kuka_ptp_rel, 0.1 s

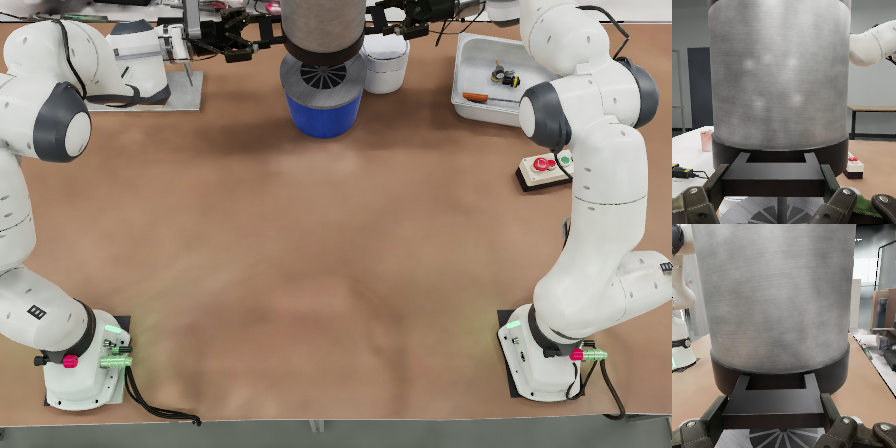R joints 14 42 -9 -77 86 91 -118, 676 -159 325, -14 98 -17, 99 14 0, 77. L joints -30 29 15 -106 -112 102 135, 638 104 325, 14 -99 3, -99 -14 0, 78. Camera -288 -23 1250, 42 -2 -91, -2 -100 2

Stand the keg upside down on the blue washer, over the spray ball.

R: PTP_REL {A1 -0.05, A2 0.55, A3 0.09, A4 -0.08, A5 0.04, A6 0.14, A7 -0.62}
R: GRIP(37.6)
L: PTP_REL {A1 0.11, A2 0.74, A3 -0.07, A4 0.06, A5 -0.26, A6 -0.26, A7 0.58}
L: GRIP(37.1)
